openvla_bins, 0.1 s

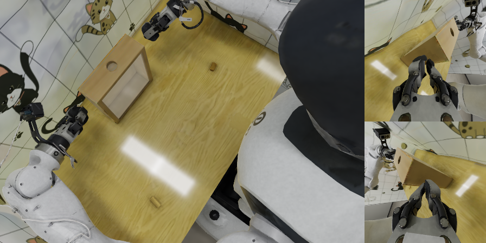R -114 -271 875, -75 59 29, -8 -52 85, 0. L -295 -29 816, 31 -73 61, 75 -21 -63, 0. Camera 1023, 0 -23 -97

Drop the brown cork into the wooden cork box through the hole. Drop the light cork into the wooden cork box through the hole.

129 126 128 128 128 128 0 127 129 127 128 128 128 0
